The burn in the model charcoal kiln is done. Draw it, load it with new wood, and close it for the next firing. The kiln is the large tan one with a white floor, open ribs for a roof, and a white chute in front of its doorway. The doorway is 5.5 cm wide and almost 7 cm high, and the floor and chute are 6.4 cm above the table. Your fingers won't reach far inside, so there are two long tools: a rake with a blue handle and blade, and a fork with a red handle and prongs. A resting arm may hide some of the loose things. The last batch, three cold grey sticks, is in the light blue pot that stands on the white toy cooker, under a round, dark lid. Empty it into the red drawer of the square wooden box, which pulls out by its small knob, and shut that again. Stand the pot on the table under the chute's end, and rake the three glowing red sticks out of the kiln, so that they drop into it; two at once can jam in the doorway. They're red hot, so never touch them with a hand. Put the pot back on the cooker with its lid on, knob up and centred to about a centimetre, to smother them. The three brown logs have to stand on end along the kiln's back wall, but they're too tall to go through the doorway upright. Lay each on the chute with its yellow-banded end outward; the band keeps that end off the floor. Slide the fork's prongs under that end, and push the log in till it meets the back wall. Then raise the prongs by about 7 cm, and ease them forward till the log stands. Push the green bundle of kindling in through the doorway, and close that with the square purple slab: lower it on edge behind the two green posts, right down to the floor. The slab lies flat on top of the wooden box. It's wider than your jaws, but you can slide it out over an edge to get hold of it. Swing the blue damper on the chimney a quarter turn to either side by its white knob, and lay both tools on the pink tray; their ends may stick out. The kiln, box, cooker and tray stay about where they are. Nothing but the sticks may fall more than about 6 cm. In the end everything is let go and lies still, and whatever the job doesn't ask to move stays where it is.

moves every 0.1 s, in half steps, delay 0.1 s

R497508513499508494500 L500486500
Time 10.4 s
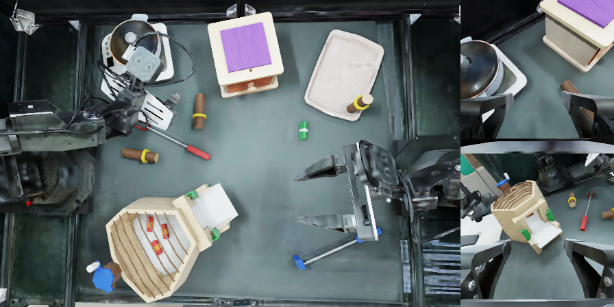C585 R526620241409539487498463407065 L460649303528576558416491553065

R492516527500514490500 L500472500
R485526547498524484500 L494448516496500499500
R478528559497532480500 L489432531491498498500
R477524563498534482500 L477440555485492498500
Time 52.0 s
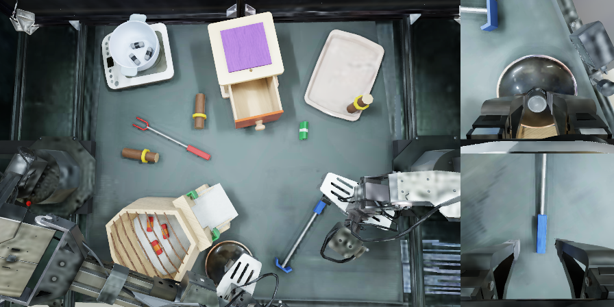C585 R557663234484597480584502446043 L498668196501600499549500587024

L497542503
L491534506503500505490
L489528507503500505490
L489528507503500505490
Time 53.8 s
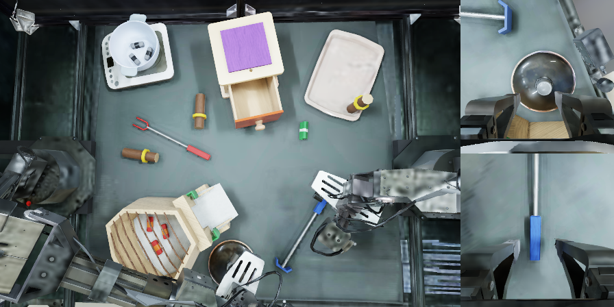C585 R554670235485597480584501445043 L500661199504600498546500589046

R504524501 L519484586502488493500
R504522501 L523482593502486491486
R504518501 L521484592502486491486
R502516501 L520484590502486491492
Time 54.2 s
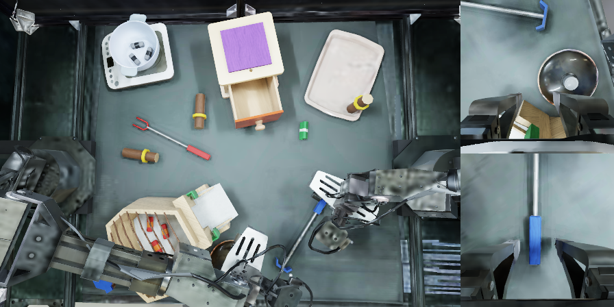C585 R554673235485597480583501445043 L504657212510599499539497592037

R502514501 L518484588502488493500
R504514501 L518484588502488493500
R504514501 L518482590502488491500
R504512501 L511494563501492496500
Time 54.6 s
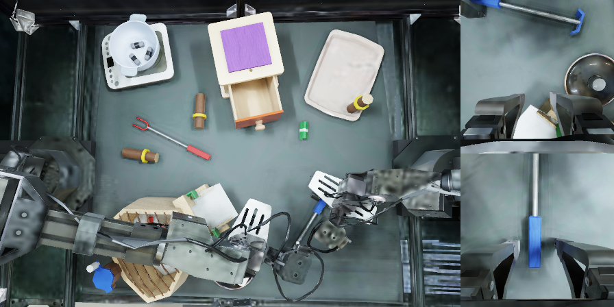C585 R554675235485597480583501445043 L508652225517599500532495595033

R504508501 L510492564501492496500
R504504501 L509492570503490495500
R504504501 L512486582502488493500
R504504501 L509494568501490496500
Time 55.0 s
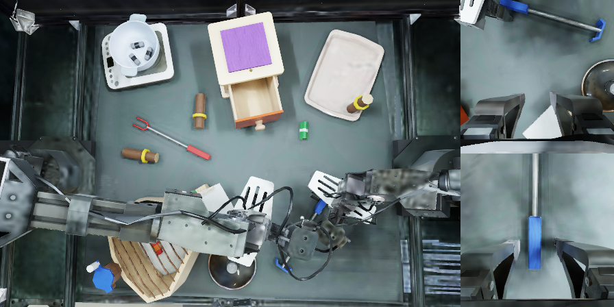C585 R554676235485597480583501445043 L512647236523597501525493597033

R504504501 L496498569501490496500
R504504501 L485498574501488494500
R504504501 L481494583502486491500
R502504501 L468498588502486491500
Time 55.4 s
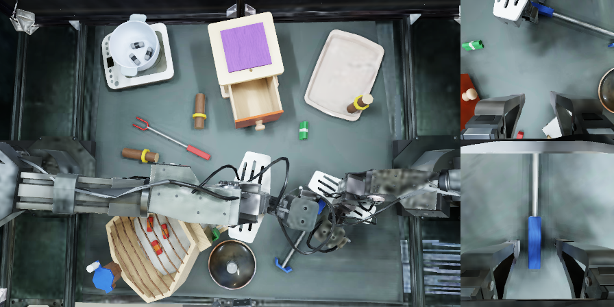C585 R554676235485597480583501445043 L512644246527596502519492598033

R502504501 L453504586502486491500
L445510579500486492500
L460512555501492496500
L458516554501492498500
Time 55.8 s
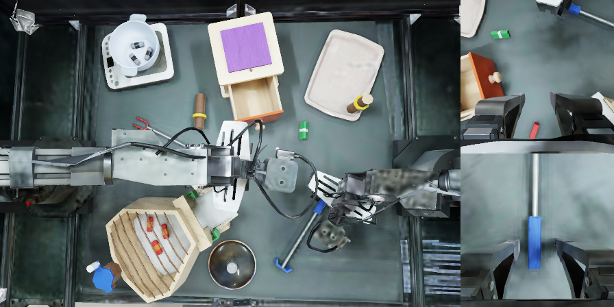C585 R554676235485597479584501445043 L505641260535593505509491599033

L448518556501490498500
L440514566501488496500
L455516552500490498500
R504504501 L453518551500490498500
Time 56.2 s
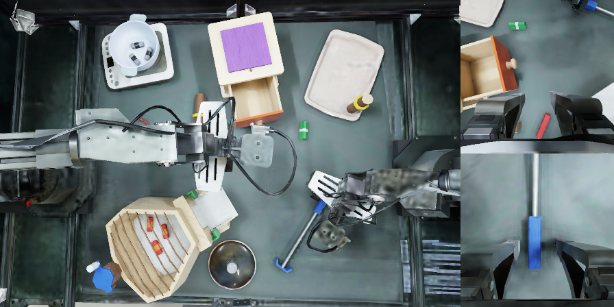C585 R554676235485597479583501445043 L498640268539592508503490599033

L447520554499490496500
L440518564499488496500
L455520552500490498500
L455520550500490498500
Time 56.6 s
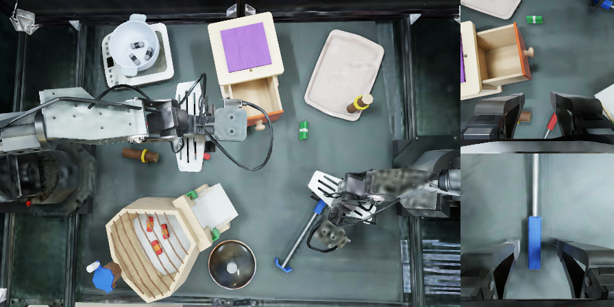C585 R554676235485597479583501445043 L491638276544589510497490599033

L448520550500490498500
L438520565497488497500
L452522549498490499500
L454522548498490499500
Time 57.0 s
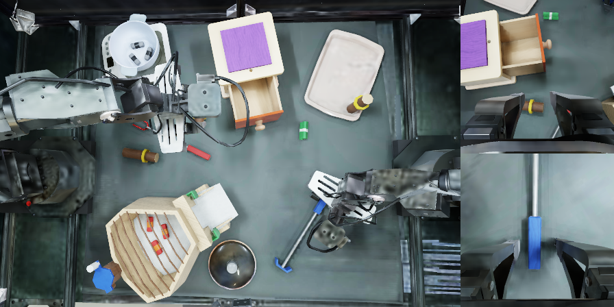C585 R554676235485597479583501445043 L483637285548587513491491599033

L448524548498490499500
L437522563497486497500
L454524548496488499500
L454524546496488499500
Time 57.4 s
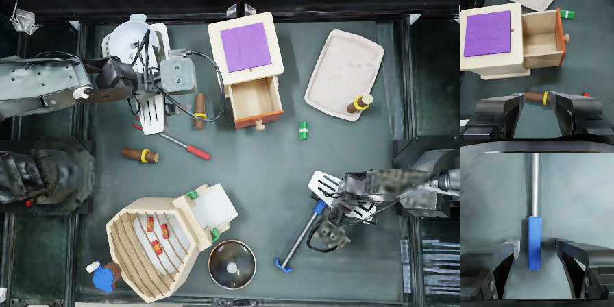C585 R554676235485597479583501445043 L476636294551584516485491598033

L450526547496490499500
L437524563495486497500
R502504501 L452526547496488499500
L453526543493488498500
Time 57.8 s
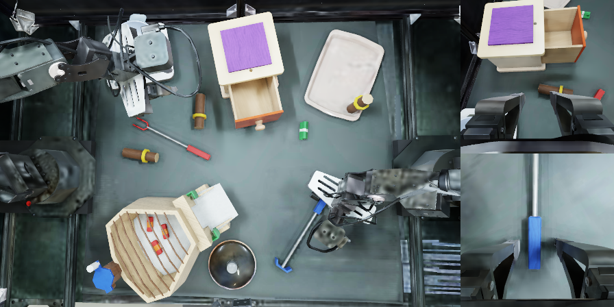C585 R554676235485597479583501445043 L467635304554581520477491597033

L451526545493490498500
L439524560493484496500
L451526543493486498500
L454526540493488498500
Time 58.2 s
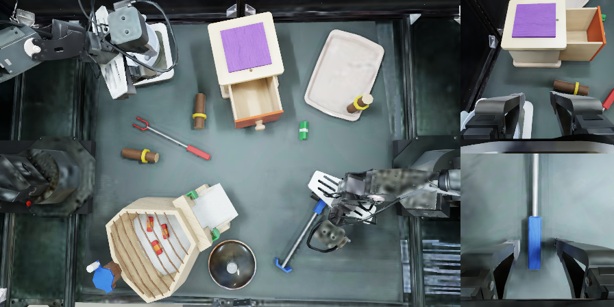C585 R554676235485597479583501445043 L460634311557579523472492596033

L451526545493490496500
L436526559490486494500
L450526541491488498500
L454530538489488497500
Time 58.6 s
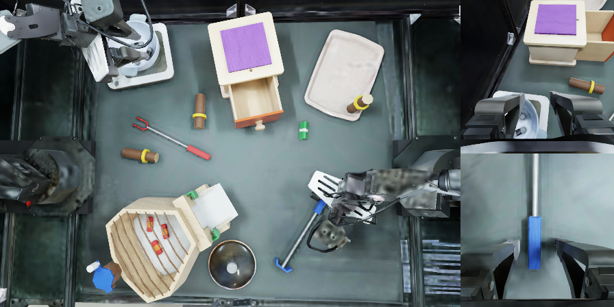C585 R554676235485597479583501445043 L452633320560576527467493594033

L455530542490490494500
L438528559490484492500
L455528542491486496500
L457528544490488494500
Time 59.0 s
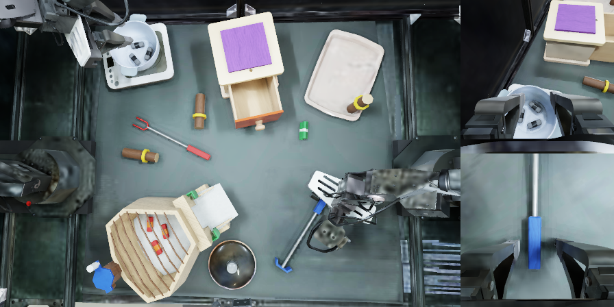C585 R554676235485597479583501445043 L443633329561573531459496591033

L457528550492490492500
L442528564491484490500
L456526546490486492500
L468538537492488492500
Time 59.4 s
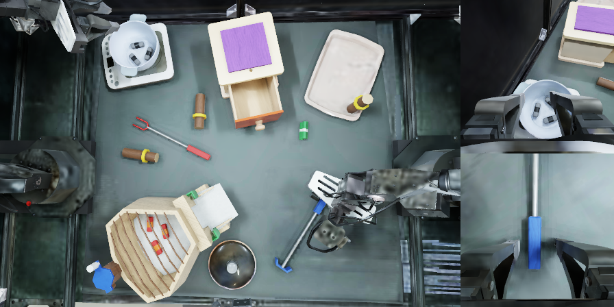C585 R554676235485597479583501445043 L437633336563570534455498589033

L477550530492490492500
L472556530492488492500
L471556524490488492500
L477552514488492495500
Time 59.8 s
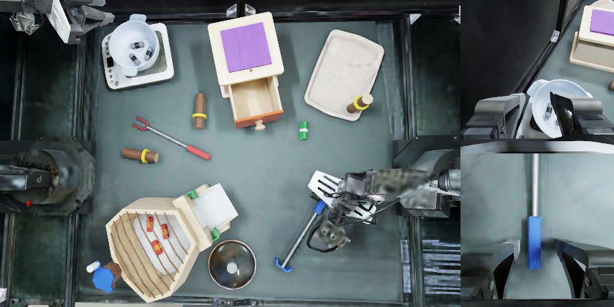C585 R554676235485597479583501445043 L433636342565566537450499587033

L487552505489494497500
L494552499489496499500
L497552497490498500500
L497552495490498500500
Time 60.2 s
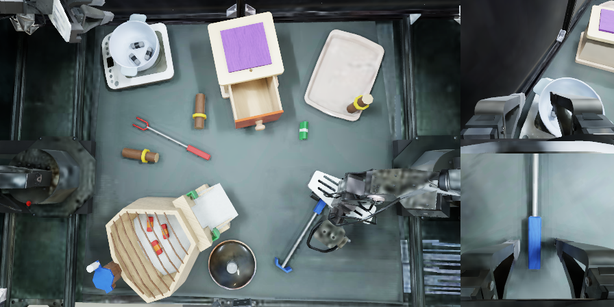C585 R554676235485597479583501445043 L431639344565565539448501585033

L497552495490498500500
R498502500 L498548492489498499500
R496500501500500502500 L496540493489498499500
L498536492490500500500
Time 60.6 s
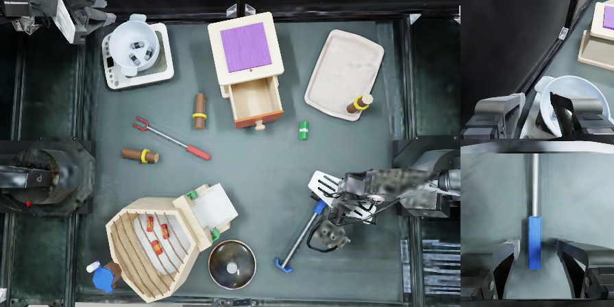C585 R554676235485597479583501445043 L431641344565565540447501585033

L496534493490500500500
L496536491490500500500
L496534491490500500500
L496534493490500500500
L496534493490500500500
L496534491490500500500
L496534491490500500500
L496534491490500500500
L496532493490500502500
L496532493490500502500
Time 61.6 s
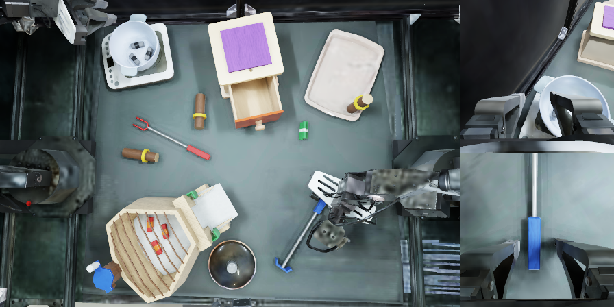C585 R554675235484597479583502445043 L431642344565565539448501585033

L496532493490498500500
L497532495492498500500
L496532493492498500500
L496532493492500500500
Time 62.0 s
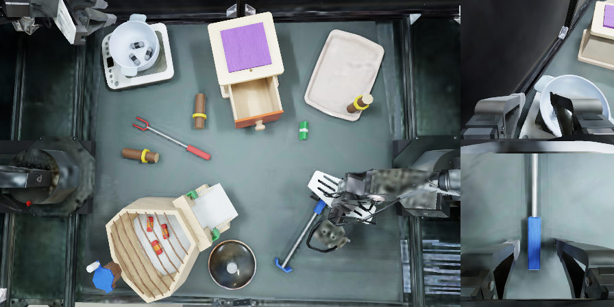C585 R554675235484597479583502445043 L431642344565565539447501585033

L496532491490500500500
L498532490490500500500
L496528491490500500500
L496522493490500500500
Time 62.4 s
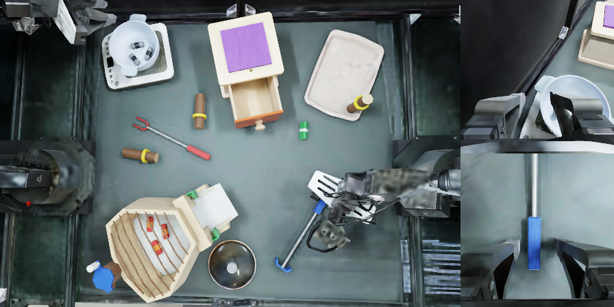C585 R554675235484597479583502445043 L431642344565565539447501585033

L496516493490498500500
L497510497492500500500
L498510499
L498514499
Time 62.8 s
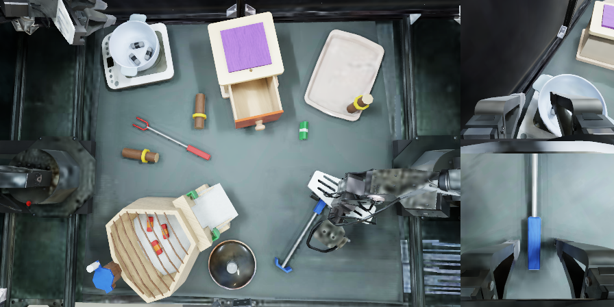C585 R554675235484597479583502445043 L431641343565566538448503585033

L498518499
L498518499
L498520499
L498520499
L496520499
L496520499
L498520499
L498520499
L498520499
L496520499
L496520499
L498518499
L496518499
L496518501
L496518501
L496518501
L496518501
L496518501
L496512501
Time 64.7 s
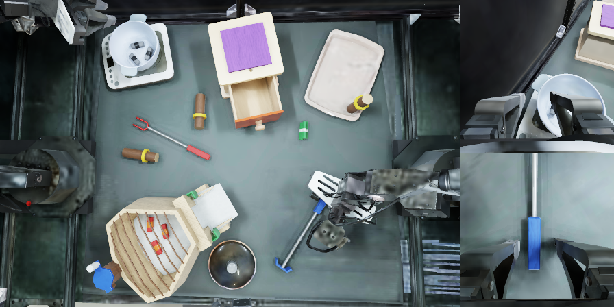C585 R554675235484597479583502445043 L431642343565567537448504585033

L498508500
L500504500
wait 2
L504520499
L510536498500500500500
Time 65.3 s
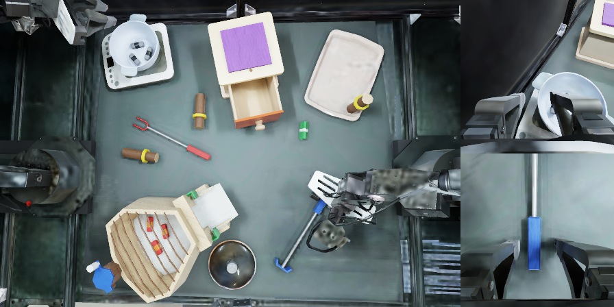C585 R554675235484597479583502445043 L431643344565567536448505585033

L511550493
L512556491
L516558488
L514554488
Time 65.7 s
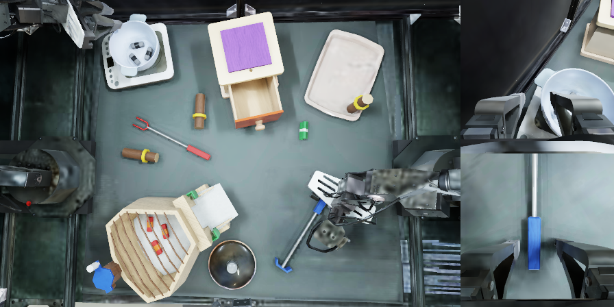C585 R554675235484597479583502445043 L432650345565566538447503585033

L512538489
L511534487496504501500
L509532487
L511528485
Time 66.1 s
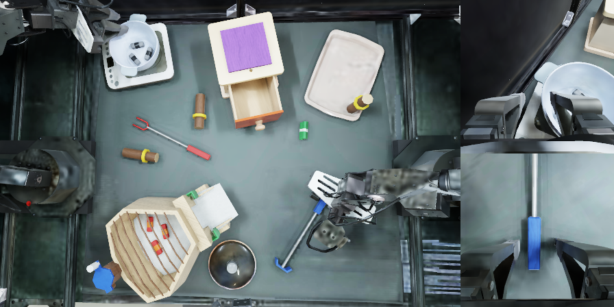C585 R554675235484597479583502445043 L433655346564566538447503585033

L509518485
L508514484
L504510484
L504510484
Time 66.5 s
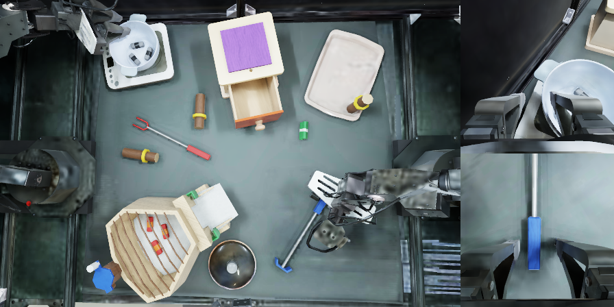C585 R554675235484597479583502445043 L433657346565566538447504585033

R500508500501498498500 L504510484498502500468
R502514500 L504510484498502500468
R502518500501498496500 L505508486498504500481
R502518501 L504510484
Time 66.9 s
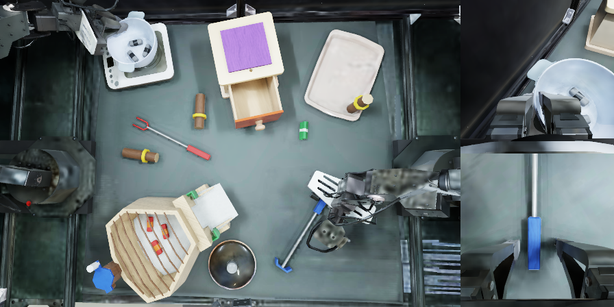C585 R554675235484597479583502445043 L433657345565566538447504584003

R500514502501498498500 L501504489496502501500
R500510502502500500500 L499500494
R500510502 L499500494
R499510502 L501500496
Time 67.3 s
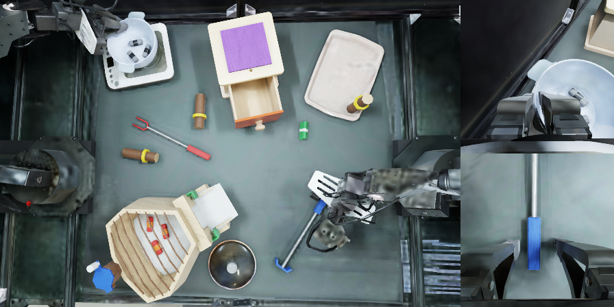C585 R554675235484597479583501445043 L433657345565567537447505585003

R500510502 L501500496
R499510502 L501500496
R500510502 L501500496
R502510501 L499500496
R502510501 L499500496
R500510502 L499500496
R500510502 L499500496
R502510501 L499500496
R500510502
R500510502
R502510501
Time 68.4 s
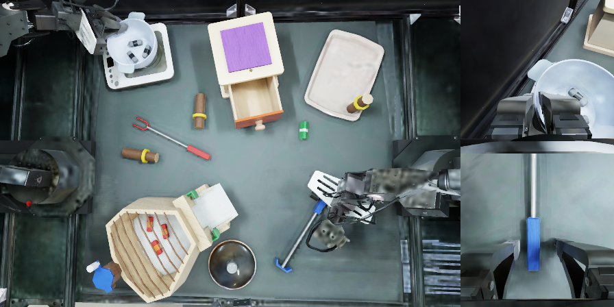C585 R554675235484596479583502444043 L433657345565567536448505585003

R500510502
R503508503 L501484498
R503506503 L501468498
R503502505 L525454494504512501498
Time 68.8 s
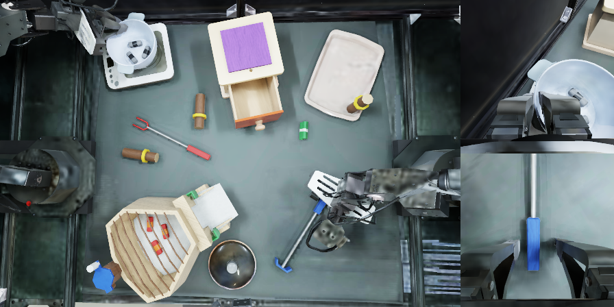C585 R554675235484596479583502444043 L433656344565568535447506585003

R504498507 L550448492510526500498
R503498505 L575454486513538501498
R503500503 L586460483513542501498
R503500503 L565472488509530502498
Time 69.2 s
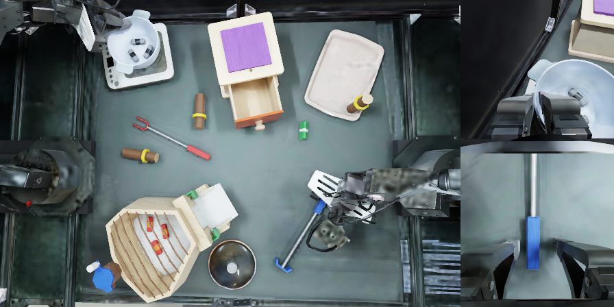C585 R554675235484597479583502445043 L440650342569567528460502592003

R505500503502498500460 L563476489507530502498
R505500503502498500460 L569478487507534502498
R504498501502500500472 L559480490507528502498
R497482503500500500487 L565478486507530502498
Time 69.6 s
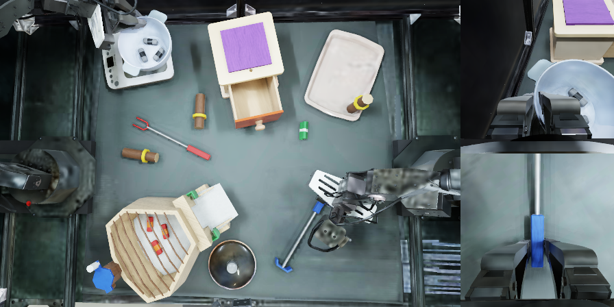C585 R554675235485597480584502445015 L451645339572567518479497598003

R496466501500500500487 L571474487507532504498
R494466499499500502487 L561478489505526505498
R491448490501506504490 L566474486507528504498
R495432481501512504490 L573468486510532506498
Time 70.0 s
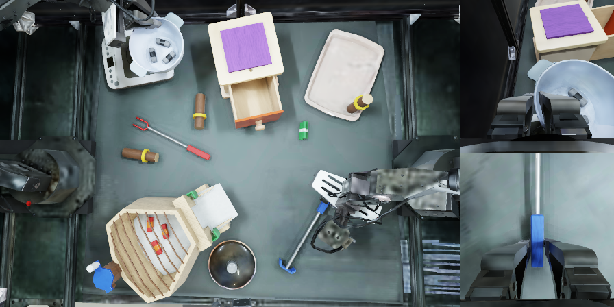C585 R556673235487597480583500445015 L461642337572569508495493600003

R495436479501508504490 L565472486507528504498
R500436465503512503490 L564472484508528506498
R506432457502520501490 L567470488508528506498
R509432452502520501490 L567468488510526506498
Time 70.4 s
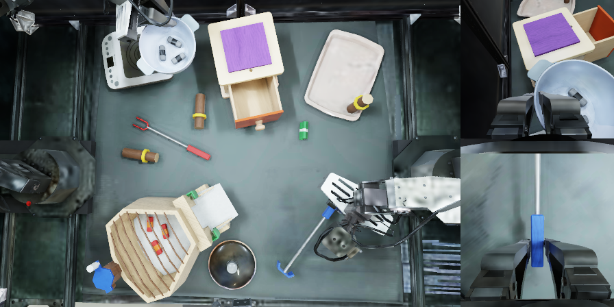C585 R558664232486598483577499436015 L470638334569572499512490599003

R510430450502520501490 L574468482510528508498
R512428450504524501490 L578464483513530509498
R511430452504522501490 L574466484512528507498
R509434454504518501490 L578466481512528507498
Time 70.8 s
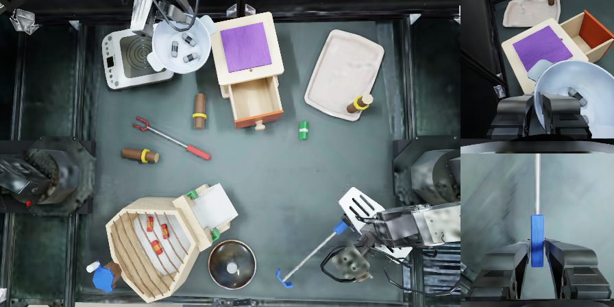C585 R563653223487598488564499423015 L483632331563577491532485594003

R506434457502518501490 L580466482513526509498
R504440458500518502490 L578466483513526509498
R502450467501514504490 L583470477515526509498
R499458471501510504490 L587474478516524508498
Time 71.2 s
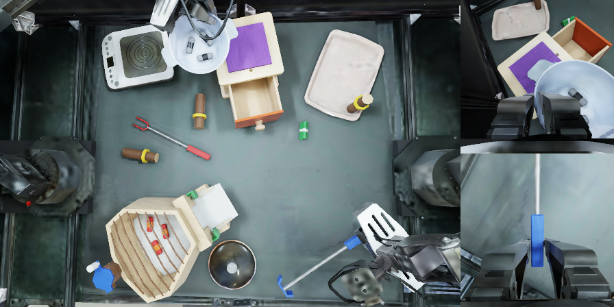C585 R565646218488599492555500417015 L493629329557581487545483588003

R496460476499506504490 L587478478516524508498
R493468481 L583482477516522506498
R491476488499502506490 L571484480514516505498
R489482490 L560486483511512503498
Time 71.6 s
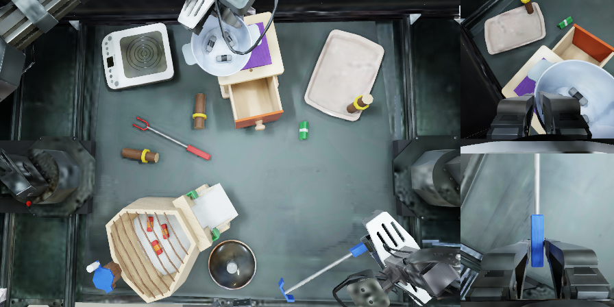C585 R566643216488599493552500414015 L505628326549586487557479580003

R489482490497500505490 L550484486511510501499
R489482490497498505490 L542484488508508500499
R489482490497500505490 L531486490506506499499
R488482493498500507490 L527486491505506497499
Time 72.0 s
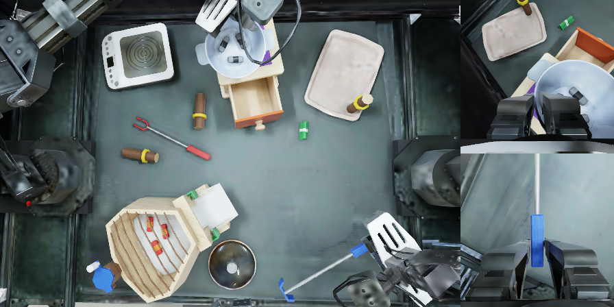C585 R566643216488599494551501414015 L512628324545589489562478575003

R488484493498498507490 L529484491505506497499
R490484492497498505490 L530484488505506497499
R490484492 L532484486505506497499
R490484492 L529486485506504499499
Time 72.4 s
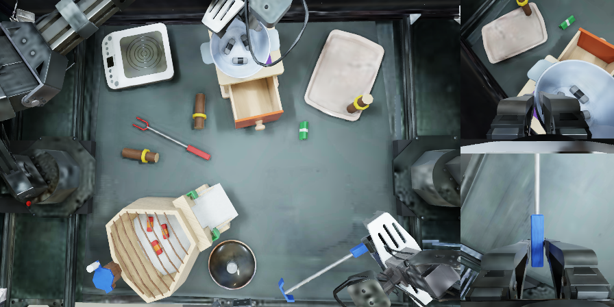C585 R566643216488599494551501414015 L514628324544589489564477574003

R488484493 L526484487505504497499
R488484493498500507490 L520484489503504495499
R488484493498500507490 L516484490
R488484493 L513484493
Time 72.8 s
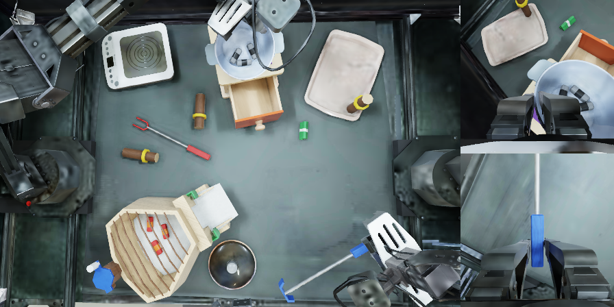C585 R566643216488599493551501414015 L516628323543590490565477572002

R490484492 L513484493
R490484492 L513482493
R490484492 L513482493
R490484492 L513484493
R490484492 L513484493
R490484492 L513484493
R492488492 L511486493
